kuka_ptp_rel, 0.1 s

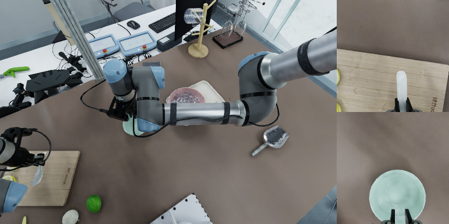R joints 40 -37 80 -95 116 -73, 548 -63 126, 0 1 -100, 74 67 0, 20. L joints -53 -114 -90 -99 -125 -25, 565 387 90, 0 0 -100, -38 -92 0, 14. Camera 153 -21 799, 42 -26 -87, -52 -85 0

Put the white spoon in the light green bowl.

R: PTP_REL {A1 0.00, A2 -0.05, A3 0.08, A4 0.00, A5 0.00, A6 0.00}
R: GRIP(0.2)
L: GRIP(0.0)
